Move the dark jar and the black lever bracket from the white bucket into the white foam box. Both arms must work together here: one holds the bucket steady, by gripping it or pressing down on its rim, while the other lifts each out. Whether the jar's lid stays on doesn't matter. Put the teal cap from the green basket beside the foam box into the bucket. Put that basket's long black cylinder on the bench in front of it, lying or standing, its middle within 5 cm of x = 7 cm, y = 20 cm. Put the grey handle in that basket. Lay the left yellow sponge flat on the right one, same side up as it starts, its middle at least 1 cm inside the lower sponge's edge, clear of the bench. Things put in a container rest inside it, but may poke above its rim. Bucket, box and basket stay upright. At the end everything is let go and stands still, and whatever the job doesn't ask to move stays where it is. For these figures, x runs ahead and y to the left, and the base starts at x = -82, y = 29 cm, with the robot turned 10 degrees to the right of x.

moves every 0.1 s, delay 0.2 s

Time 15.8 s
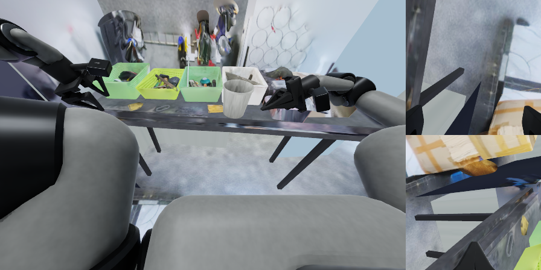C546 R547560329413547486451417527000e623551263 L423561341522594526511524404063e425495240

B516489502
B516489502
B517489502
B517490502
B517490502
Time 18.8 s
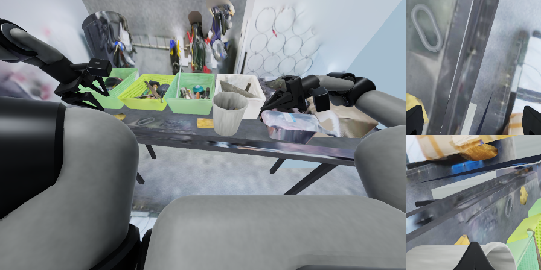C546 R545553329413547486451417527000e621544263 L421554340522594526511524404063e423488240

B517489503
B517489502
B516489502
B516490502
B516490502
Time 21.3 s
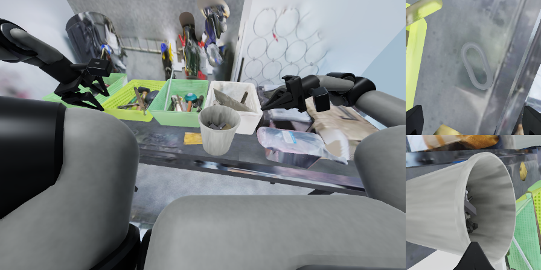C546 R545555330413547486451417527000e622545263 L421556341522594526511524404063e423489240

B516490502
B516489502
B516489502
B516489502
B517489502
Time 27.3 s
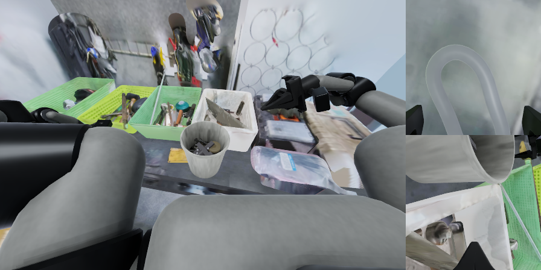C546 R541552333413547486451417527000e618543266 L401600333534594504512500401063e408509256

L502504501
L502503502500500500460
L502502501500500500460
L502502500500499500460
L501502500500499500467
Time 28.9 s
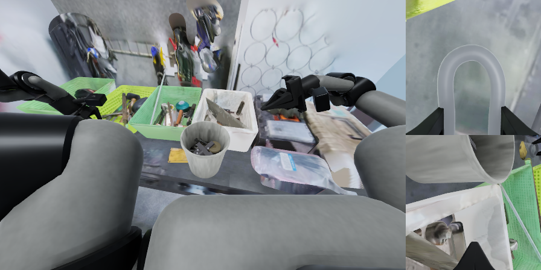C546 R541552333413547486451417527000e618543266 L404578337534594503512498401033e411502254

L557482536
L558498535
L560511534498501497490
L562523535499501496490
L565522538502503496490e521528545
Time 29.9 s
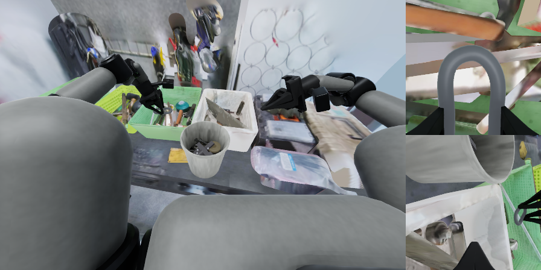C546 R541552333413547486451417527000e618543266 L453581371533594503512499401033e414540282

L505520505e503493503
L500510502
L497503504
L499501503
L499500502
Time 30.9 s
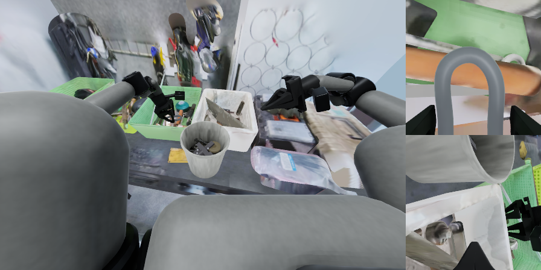C546 R541552333413547486451417527000e618543266 L462596376535594503511500401048e419542287

L497498500
L497498500
L497498500
L497498500
L497498500
L498498500
L498498500
L499498500
L499498500
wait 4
L498484500
L497470499
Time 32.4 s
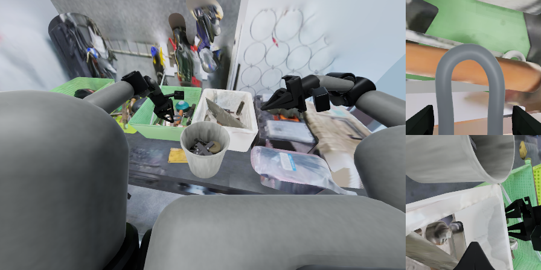C546 R541552333413547486451417527000e618543266 L461595376535594503511499401049e419541287

L496454499
L497445500
L484448490501498500500e491463485
L472456478501496501500e484459472
L456469467501493502500
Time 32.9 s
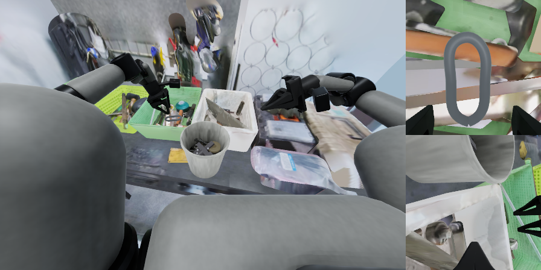C546 R541552333413547486451417527000e618543266 L458579374535594502511498401049e417532284

L452478462501492502500
L447486459500491502500
L447488459500491502500
L445490461500491501525
L444491463500491501525
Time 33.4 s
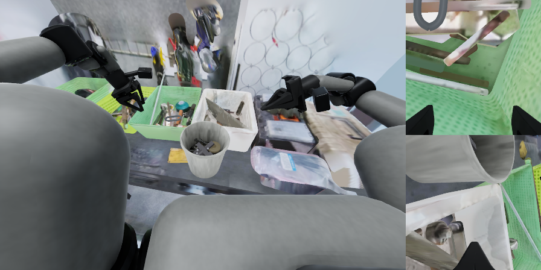C546 R541552333413547486451417527000e618543266 L436566357533594507524499403049e410513264

L442498466499490501514
L439499470500489501500
L439501475500489501500
L439503478500489501500
L439510485500489500500
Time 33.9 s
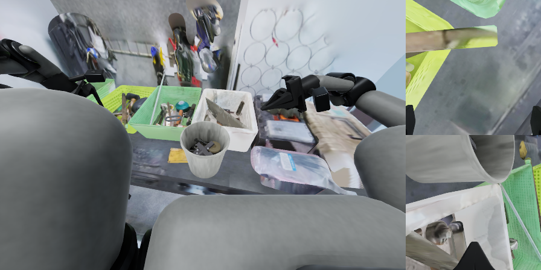C546 R541552333413547486451417527000e618543266 L410563341531594512538500407074e412499247

L440516490500488499500
L445528498500489499500
L453539506500491498500
L463544510499493498500
L468541510499494498500
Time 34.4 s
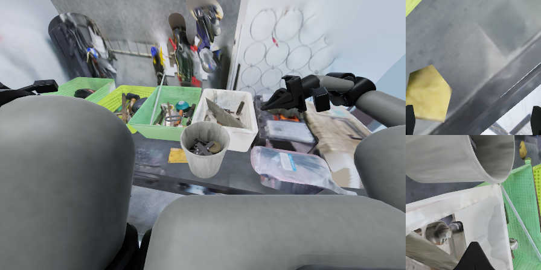C546 R541552333413547486451417527000e618543266 L374570334526594521560501420074e411502249

L479533509499497498500
L486528506499498498500
L493519505
L496513504499500499500
L499508503
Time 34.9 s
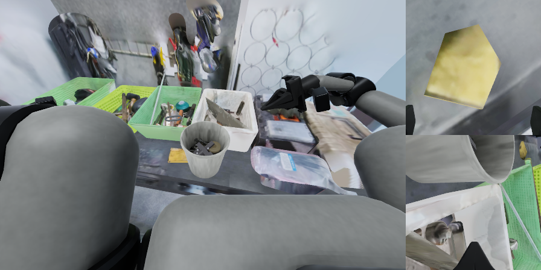C546 R541552333413547486451417527000e618543266 L359584338525594523567501426074e407516260

L502506502
L502505500
L502503500
L503502501
L503502501
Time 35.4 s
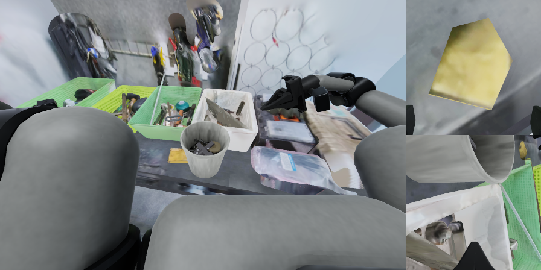C546 R541552333413547486451417527000e618543266 L357587338525594524568500427074e407520262

L503502501
L503502501
L503502501
L503503501
L503502501
L502501500
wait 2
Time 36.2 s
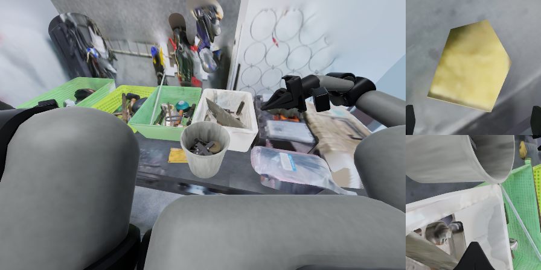C546 R541552333413547486451417527000e618543266 L357588339525594523568500426074e407521263

L507507502
L513515504
L515522507500501500500
L511524507
L506520507
L506520506
L503514505
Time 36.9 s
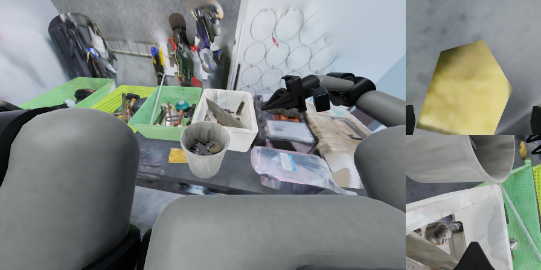C546 R541552333413547486451417527000e618543266 L362595341525594523566501425074e406522263

L500509502
L498503502
L497501502
L498502502
L499503501
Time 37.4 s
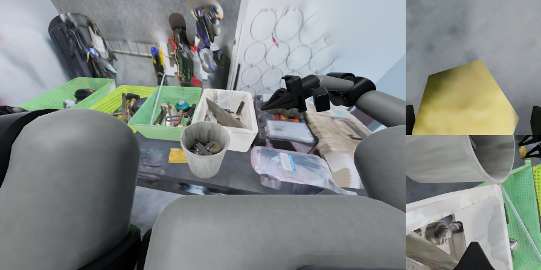C546 R541552333413547486451417527000e618543266 L364601342526594522566499424074e406525264

L499504501
L499504502
L499504501500499500468
L499505500500500500468
L500505499500500500481
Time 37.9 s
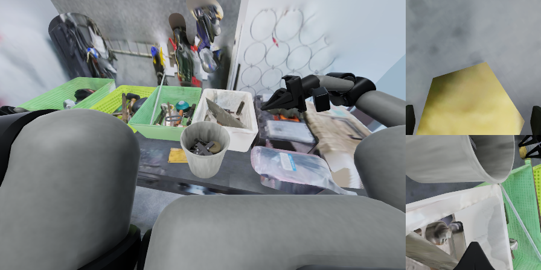C546 R541552333413547486451417527000e618543266 L364601343526594522566500425067e406526265

L500505499499500500483
L500503500500499500483
L501504499499499500483
L500502500
L500502500
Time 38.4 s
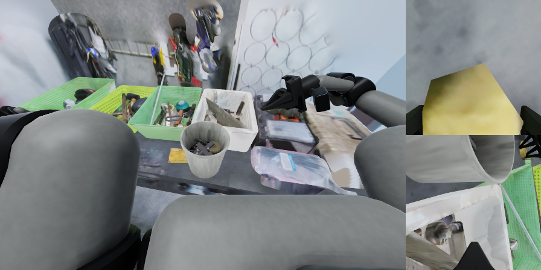C546 R541552333413547486451417527000e618543266 L363601343526594523566500425059e407525264

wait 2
L497489496
L495477493
L516471484500498499490
L537468478500497498490
L549471476500497499490
L549473476500496499490
L554480478500496498490
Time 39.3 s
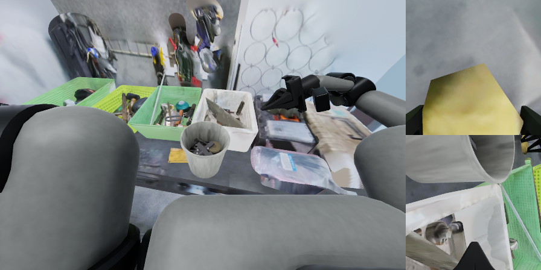C546 R541552333413547486451417527000e618543266 L375594336529593521567496426059e408513256

L556484481500496498490
L559489484500496498490
L560491487500496498490
L562493490499496498490
L563494493499496498490
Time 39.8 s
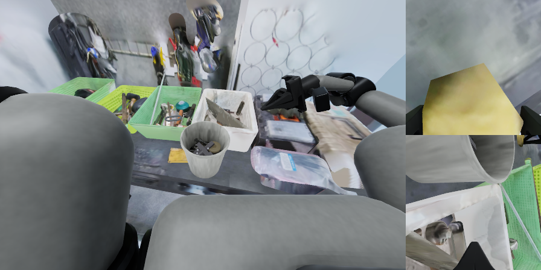C546 R541552333413547486451417527000e618543266 L405588325532592520570491429059e414497242

L564495497499497497490
L564496498499497497490
L565498503499497497490
L569499504499498496490
L567500507499498497490
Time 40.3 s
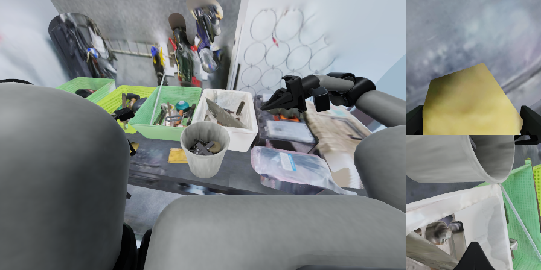C546 R541552333413547486451417527000e618543266 L437587322535591520575486435059e415496239

L567501509498499497490
L556505509498500497490
L545507509
L526513506
L512519504
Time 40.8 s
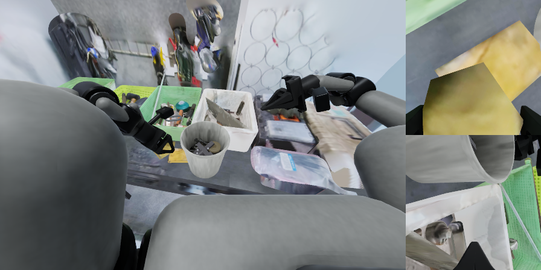C546 R541552333413547486451417527000e618543266 L467589326539590520576481438059e410507253

L504516503
L502512503e503501507
L502506502e504497504
L501497506
L501499504
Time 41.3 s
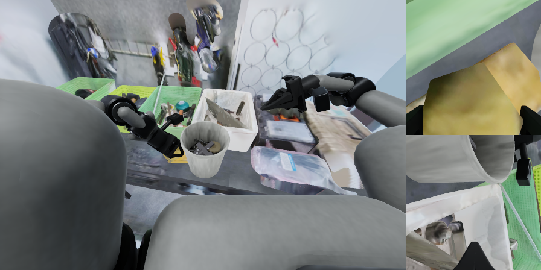C546 R541552333413547486451417527000e618543266 L473597326540590518576478439059e410513260

L501501502
L500500501500500500514
L500499502501500500507
L499499502501499500505
hold
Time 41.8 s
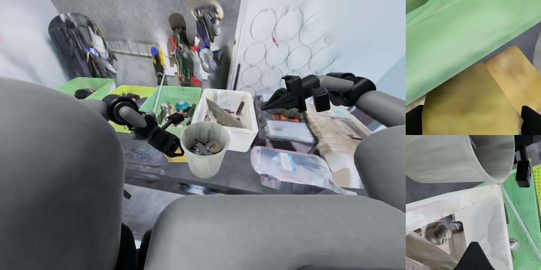C546 R541552333413547486451417527000e618543266 L473597327539590518576479438060e410513261

hold
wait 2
R490500492 L495485496
R480500485 L491471492
R466503473 L488455486
R457506467 L486448486
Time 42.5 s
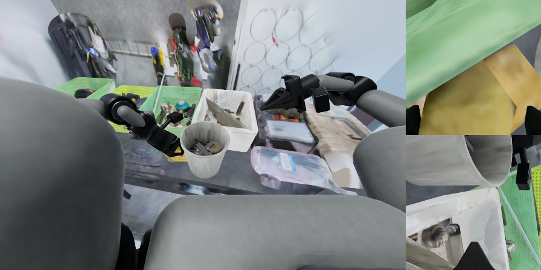C546 R539551331413547486451417526000e618542266 L472594327540590520576480439066e411511259

R453507462498499500500 L489441488500502503500
R455507464 L493437490500505505500
R466510473 L516442491501511510465
R476514481 L533452488501514515465
R490514493502501498500e495467503 L552472487500516514480
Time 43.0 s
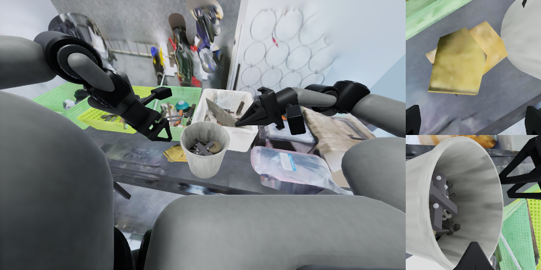C546 R517553314412545485452417527000e620538262 L466568322535592518575484436059e414499248

R495511498504500499500 L557487488500514512500e525485544
R499511502 L546497490500510508500e528479530
R500509502 L536491496503507506500
R499504502 L523492499503504503500
R499502501 L515499496500503503500
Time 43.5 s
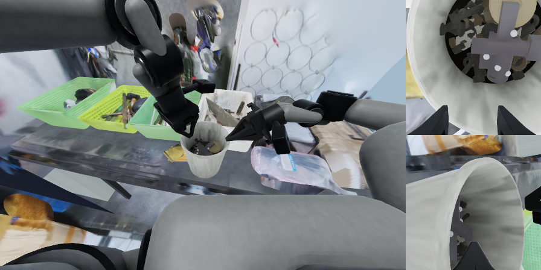C546 R513560310414548485450417526000e619528263 L486560316519598510563495423031e421495263

Re498493502 L508499497e513485497
Re497491502 L505498499e512484492
R500495503 L502495501
R499495502 L502497500
R499498500 L501498500
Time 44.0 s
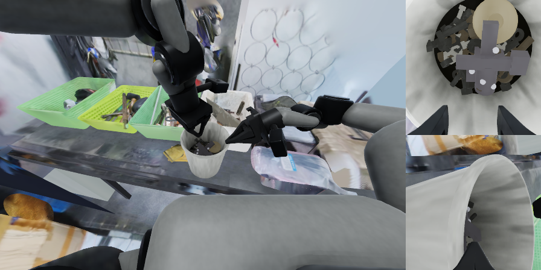C546 R513563310413547485450418528000e619528263 L493559315516598512561500421031e427489265

L501498500
L501498500
L501498500
L501498500
L501498500
L501498500
hold
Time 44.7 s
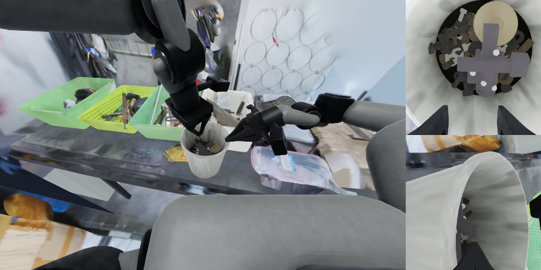C546 R513562311413547486451417527000e618527263 L493558315516598512561500421031e428488264

hold
hold
hold
R500501500
hold
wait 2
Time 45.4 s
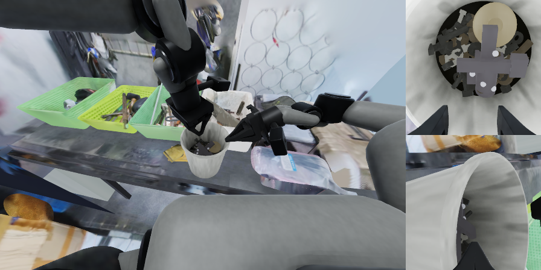C546 R513562311413547486451417527000e618527263 L493558315516598512561500420031e428488264

hold
R500501500
R500502500
R500503500
R500503500
R500504500
R500504500
R500504500
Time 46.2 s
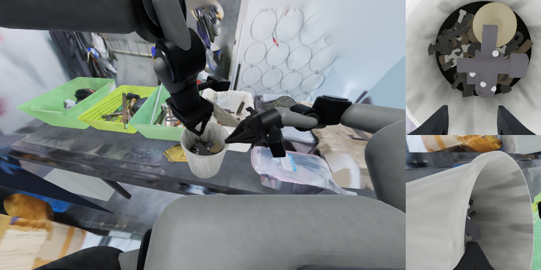C546 R513564310413547486451417527000e618528263 L493558315516598512561500420031e428488264

R501504500e500494500
R501504500e500493499
R502503501501499497500
R502503501
R502504501
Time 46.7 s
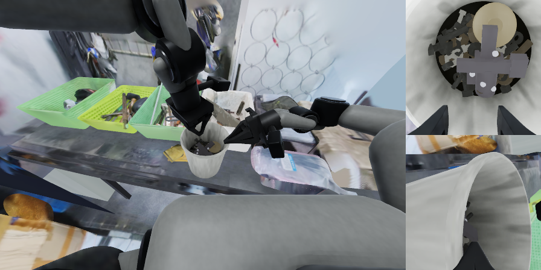C546 R512564310412545486453416527000e618528264 L493558315516598512561500420031e428488264

R502505501
R502505501
R502506501
R502507501
R503508501 L508510503498501502500
R503508501 L516520507495501503500
R503507501 L523531508493502504500
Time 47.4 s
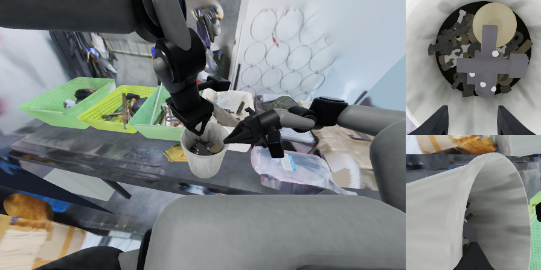C546 R512564310412545485453416526000e618529264 L494558316516598512560500420031e429488266

R503507501 L525537508493502504500e535498536
R503507500 L518535501495501502500e529495522
R503507501 L511523498
R503507500 L506512500
R503508500 L503510499
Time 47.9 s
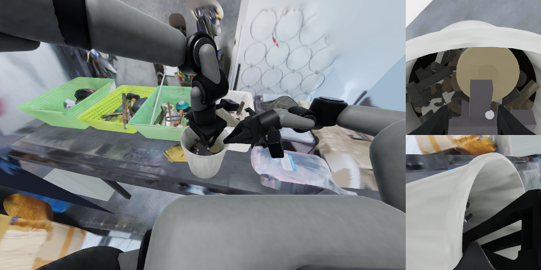C546 R512564310412545485453416526000e618529264 L501574319509600502560496420031e440488279

R503508501 L501508498e513489496
R502507500 L501505499e516484492
R503507500 L501498502
R503507500 L501500501
R502507500 L500503499
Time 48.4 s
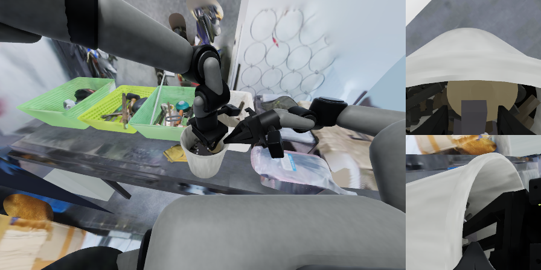C546 R512564310412544485453416526000e618529264 L503578318510599503559496419031e445485279

R502507500 L501503500e514488493
R503507500 L501502500500500500468e517486491
R503507500 L501500500501501501468
R503507500 L501501499500500500482
R503507500 L500502499499500500487
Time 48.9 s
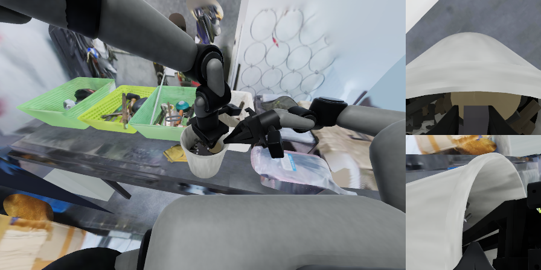C546 R512564310412544485453416526000e618529264 L504578319510599504559497419016e449482276

R502507500 L500502498499500500487
R502507500 L500502499500500500487
R502507500 L500501499
R503508500 L499502499
R503508500 L499502499
R503508500 L499502499
R503508500 L498488501
R503507500 L498474503
R503507500 L500454510500505499490
R503507500 L504441521503510496490
R503507500 L504439527504515494490
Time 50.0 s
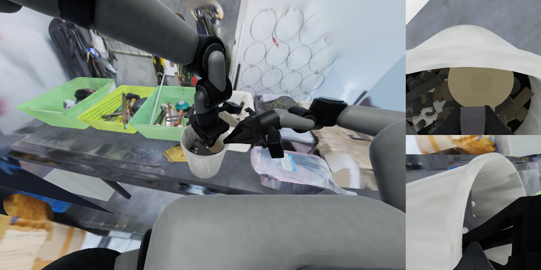C546 R512564310412544485453416526000e618529264 L504573319510600502557496418014e449481275

R502507500 L504443529503518493490
R502506501 L508465539505524491490
R502506500 L510486546507530490490
R503507500 L511521542507530490490
R503507500 L510542538507525491490
